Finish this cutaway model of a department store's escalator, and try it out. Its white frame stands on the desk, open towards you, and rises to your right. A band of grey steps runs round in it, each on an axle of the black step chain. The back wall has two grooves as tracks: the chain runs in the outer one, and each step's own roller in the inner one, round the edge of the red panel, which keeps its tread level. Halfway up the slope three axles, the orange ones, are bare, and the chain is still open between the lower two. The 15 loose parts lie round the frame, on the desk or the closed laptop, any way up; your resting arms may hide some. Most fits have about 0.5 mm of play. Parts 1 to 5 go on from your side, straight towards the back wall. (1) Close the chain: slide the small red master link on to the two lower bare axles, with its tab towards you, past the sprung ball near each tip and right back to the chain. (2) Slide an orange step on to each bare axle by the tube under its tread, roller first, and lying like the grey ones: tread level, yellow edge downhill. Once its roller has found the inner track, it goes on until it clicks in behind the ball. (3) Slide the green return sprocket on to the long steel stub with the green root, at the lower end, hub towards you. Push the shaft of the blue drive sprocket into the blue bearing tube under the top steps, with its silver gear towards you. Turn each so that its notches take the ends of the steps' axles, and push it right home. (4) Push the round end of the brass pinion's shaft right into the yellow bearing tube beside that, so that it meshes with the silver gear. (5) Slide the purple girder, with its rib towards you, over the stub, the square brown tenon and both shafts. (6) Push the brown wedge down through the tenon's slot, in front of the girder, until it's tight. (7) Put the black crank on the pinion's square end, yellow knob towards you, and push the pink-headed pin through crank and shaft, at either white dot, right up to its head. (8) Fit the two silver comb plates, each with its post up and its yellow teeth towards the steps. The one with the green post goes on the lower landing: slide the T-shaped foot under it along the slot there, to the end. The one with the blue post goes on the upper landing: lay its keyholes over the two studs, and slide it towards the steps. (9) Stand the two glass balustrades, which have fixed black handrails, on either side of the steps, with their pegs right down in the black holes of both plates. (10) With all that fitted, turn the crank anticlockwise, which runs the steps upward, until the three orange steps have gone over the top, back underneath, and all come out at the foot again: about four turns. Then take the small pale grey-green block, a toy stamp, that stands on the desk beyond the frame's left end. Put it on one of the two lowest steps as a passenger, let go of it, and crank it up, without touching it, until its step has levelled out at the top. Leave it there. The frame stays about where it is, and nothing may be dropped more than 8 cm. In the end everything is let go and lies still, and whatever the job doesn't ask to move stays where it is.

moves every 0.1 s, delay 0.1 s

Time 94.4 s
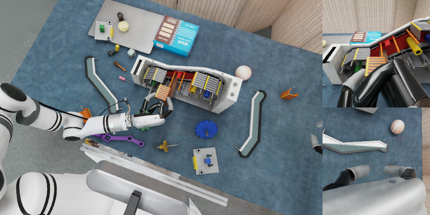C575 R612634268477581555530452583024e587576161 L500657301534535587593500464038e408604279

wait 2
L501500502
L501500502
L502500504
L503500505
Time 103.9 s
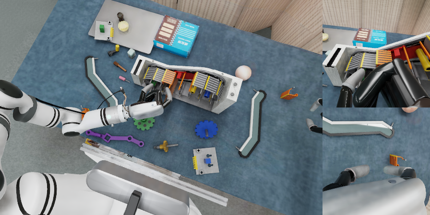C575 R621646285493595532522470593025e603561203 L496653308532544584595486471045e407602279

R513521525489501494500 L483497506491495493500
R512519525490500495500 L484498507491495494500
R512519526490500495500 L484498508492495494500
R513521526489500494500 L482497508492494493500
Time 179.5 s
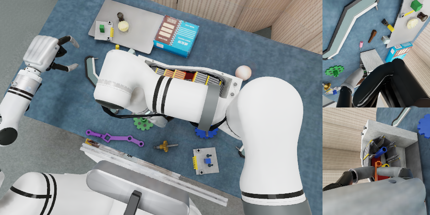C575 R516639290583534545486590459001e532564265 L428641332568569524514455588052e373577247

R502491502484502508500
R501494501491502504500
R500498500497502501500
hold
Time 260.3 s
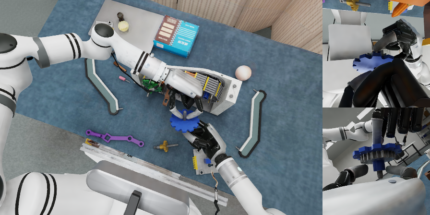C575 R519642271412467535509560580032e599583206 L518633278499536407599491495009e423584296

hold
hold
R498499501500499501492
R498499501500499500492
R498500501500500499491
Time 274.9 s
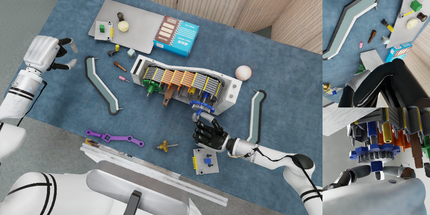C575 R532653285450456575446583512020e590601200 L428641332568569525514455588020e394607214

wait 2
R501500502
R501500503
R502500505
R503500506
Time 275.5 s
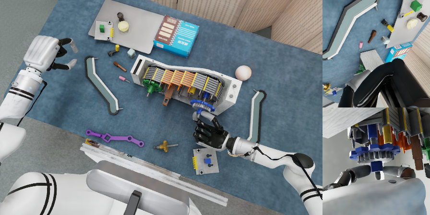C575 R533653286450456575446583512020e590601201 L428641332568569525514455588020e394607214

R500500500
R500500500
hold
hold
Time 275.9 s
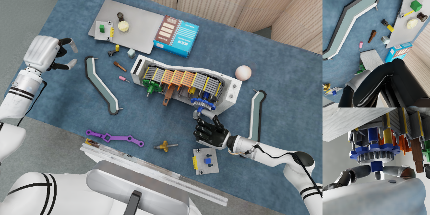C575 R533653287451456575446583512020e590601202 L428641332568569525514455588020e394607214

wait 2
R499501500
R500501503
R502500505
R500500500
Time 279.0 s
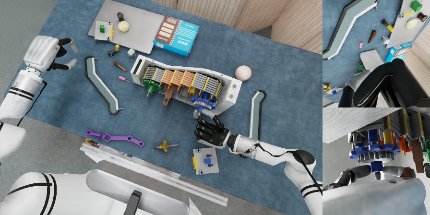C575 R533653287450457575445583512020e590601203 L428641332568569525514455588021e394607214

hold
hold
R499500501501501500490
R500500502
R500500503
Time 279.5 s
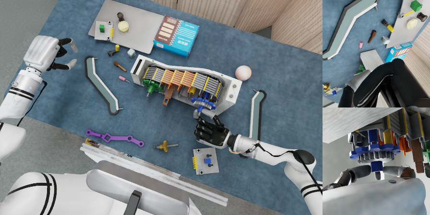C575 R533653287450456575446583512020e590601203 L428641332568569525514455588021e394607214

R501500503
R500500500
hold
hold
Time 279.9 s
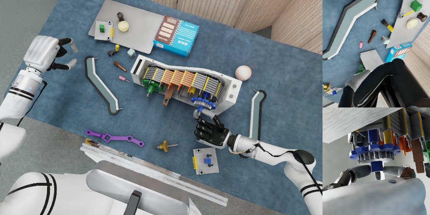C575 R533653288450456575445583512020e590601203 L428641332568569525514455588021e394607214

hold
R500500501
R501500503
R501500502
R501500502
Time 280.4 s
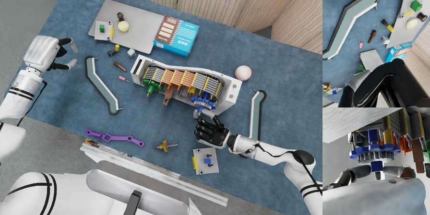C575 R533653288450456575445583512020e590601203 L428641332568569525514455588021e394607214

R501500502
R501500502
R500500502
R501500502
R501500502
R500500502
R500499501
R500499500
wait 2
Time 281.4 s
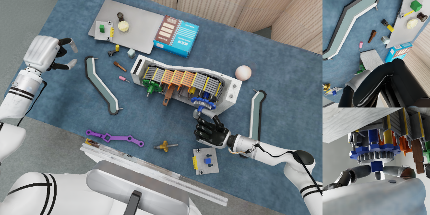C575 R533653288451456575446583513020e590601203 L428641332568569525514455588021e394607214

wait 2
R500499501
R501499502
R501499503
R502499504
R500500500
hold
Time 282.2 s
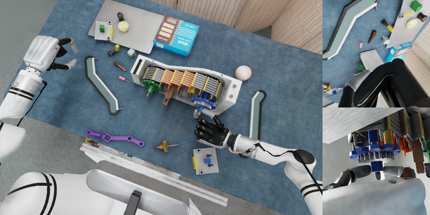C575 R533653288450456575446583512020e590601203 L428641332568569525514455588021e394607214

hold
R499500499
R499500499
hold
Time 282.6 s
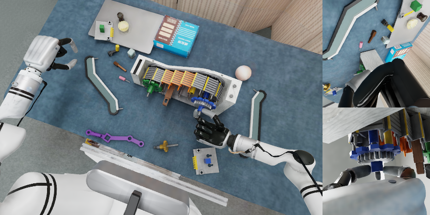C575 R533653288451456575446583513020e590601203 L428641332568569525514455588021e394607214

R499499501
R500499502
hold
hold
hold
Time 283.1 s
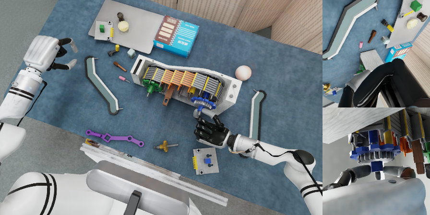C575 R533653288451456575446583513020e590601203 L428641332568569525514455588021e394607214

hold
R500500500
R499500498
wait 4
R500500500
R501500501
R501500502
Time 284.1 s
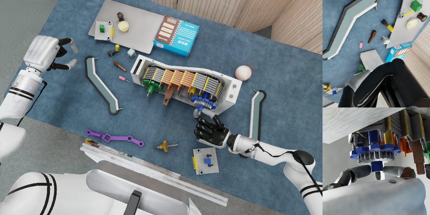C575 R533653288451456575446583513020e590601203 L428641332568569525514455588021e394607214

R501500503
R502500504
R502500504
R502500505
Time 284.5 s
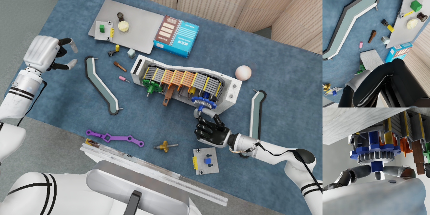C575 R534653288450456575445583512020e590601204 L428641332568569525514455588021e394607214

R502500506
R500500500500500500490
R500500500
hold
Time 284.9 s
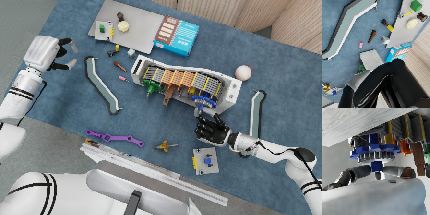C575 R534653289450456575446583513020e590601204 L428641332568569525514455588021e394607214

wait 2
R500502499500501500490
R500502500
R501501501
R501501502
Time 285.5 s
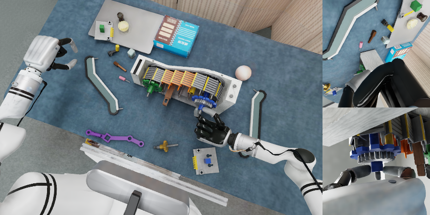C575 R534653289451456575445583513020e590601204 L428641332568569525514455588021e394607214

R502501503
R502501504
R502502504
R502502505
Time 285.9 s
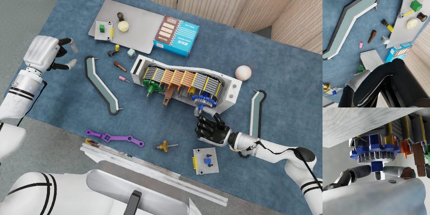C575 R534653290451456575445583513020e590601205 L428641332568569525514455588021e394607214

R502501505
R502501504
R503502505
R500500500
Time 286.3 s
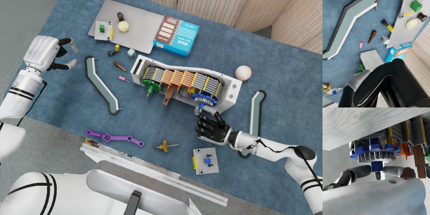C575 R535652290450456575445583512020e590601206 L428641332568569525514455588021e394607214

R500500500500500500490
hold
hold
hold
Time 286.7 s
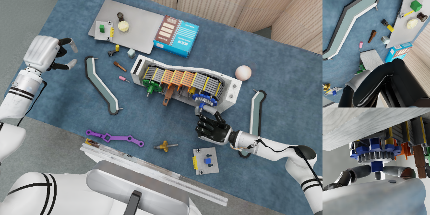C575 R535652290450456575445583512020e590601206 L428641332568569525514455588021e394607214

R500502501
R500503501500502499490
R501502502
R501502502
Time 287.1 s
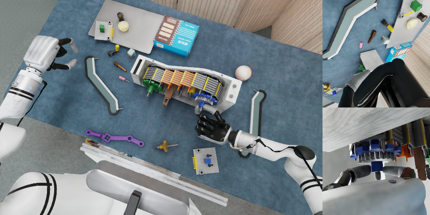C575 R535652291452455575446583514020e590601206 L428641332568569525514455588021e394607214

R502502503
R502502503
R502502503
R502502504
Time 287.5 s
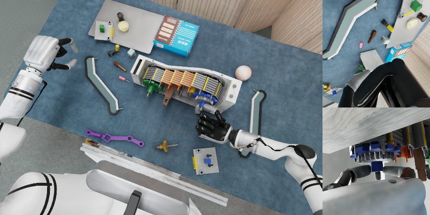C575 R535652292451456575445583513020e590601207 L428641332568569525514455588021e394607214

R500500500
R500500500500500500490
hold
hold
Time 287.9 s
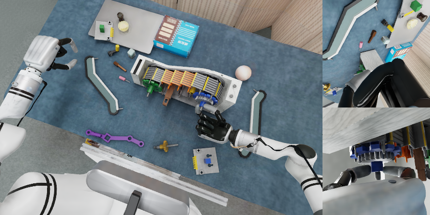C575 R535652292451456575445583513020e590601207 L428641332568569525514455588021e394607214

R501501502
R501502503
R501502502
R501502502
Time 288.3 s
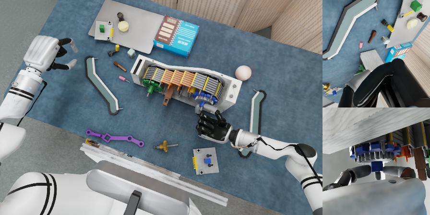C575 R535652292450455574445583513020e590601208 L428641332568569525514455588021e394607214

R501502502
R501502502
R501502502
R501502502
R501502502
R501502502
R501502502500501499519
R501502502500501499519
R501502502499501499513
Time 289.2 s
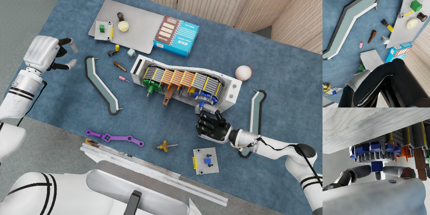C575 R535653292451455575446583514025e590601207 L428641332568569525514455588021e394607214

hold
hold
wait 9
Le488490504
Le478481509
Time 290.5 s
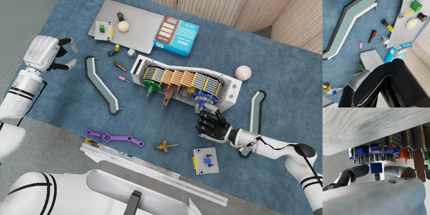C575 R535653292451456575446583513026e590601207 L427641332566571526515454588021e392606215

L501499499498500497500e475476513
L502501498498500497500e475475516
L504504496497502499500e474472521
L503508495497502501500e473468526
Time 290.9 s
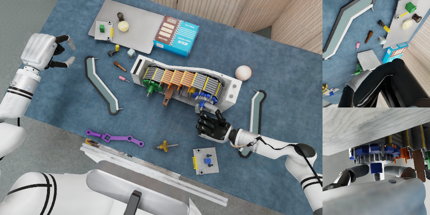C575 R535653292451456575446583513026e590601207 L427639333569567527511453588021e386600218

L501508495498502503500e472465531
L497508497498500504500e472462537
L494509498498499504500e472457545
L491511499498498505500e472454552
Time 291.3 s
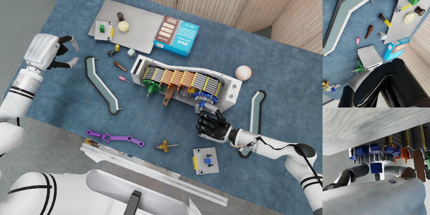C575 R535653292451456575446583513026e590601207 L431638332572565524513452587021e381595223

L487512499497497506500e474451559
L482514500497496507500e477448566
L478515502497495508500e481447572
L473517503497494509500e486447577
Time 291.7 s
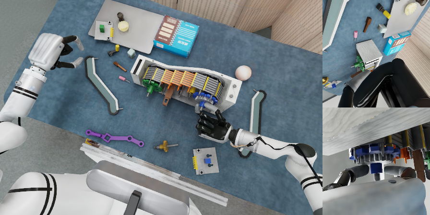C575 R535653292451456575446583513026e590601207 L436637331576562522515451586022e377590231

L467518504497492511500e492447581
L462519506497491512500e498448584
L457520508497490514500e504450586
L453520510497489516500e511453586
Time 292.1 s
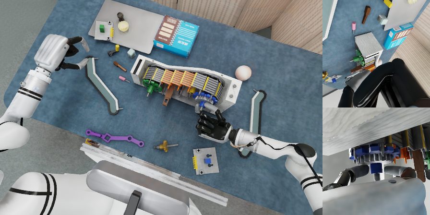C575 R535653292451456575446583513026e590601207 L441636329580557519515451586022e375584243

L449520512498489518500e518456586
L446519513499488519500e517461572
L444518515500488520500e515466557
L443516516501488521500
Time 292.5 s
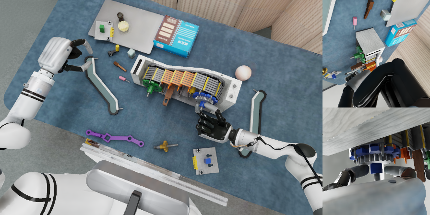C575 R535653292451456575446583513026e590601207 L441637328581556517514453587022e376579256

L446515516501489521500
L454515513500490517500e507482523
L460516510499491516500e508485523
L459514512501491517500
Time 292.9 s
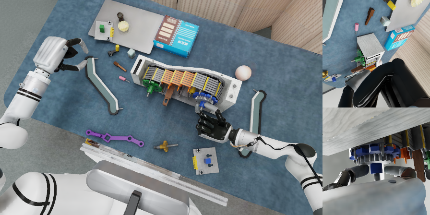C575 R535653292451456575446583513026e590601207 L439637329579558518514453587022e377576262

L456514512501491517500
L456515512501491517500
L467511510501492513500
L478508508500494509500
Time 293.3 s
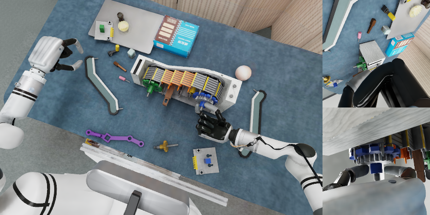C575 R535653292451456575446583513026e590601207 L431640331572566522514454588022e378574264

L485505505500496506500
L491503503500498504500
L494502502
L496502501
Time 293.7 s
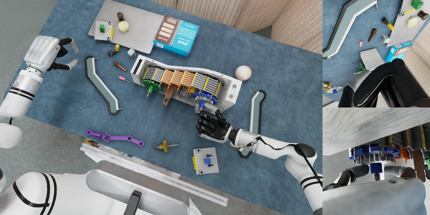C575 R535653292451456575446583513026e590601207 L428641331569569524514455588022e378573264

L498501500
hold
hold
hold
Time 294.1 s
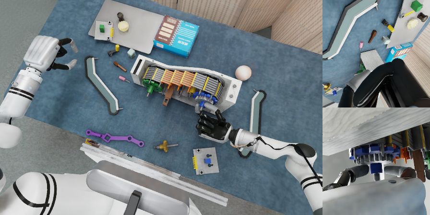C575 R535653292451456575446583513027e590601206 L428641331568569524514456588022e378574264

hold
R505500491 L506499493505505501509
R509501482 L512497486511510502509
R514492477501500498500 L516498481513512503506
R515482477502499495500 L516497481513512503500
R511486485502499496500 L511498488508508502500
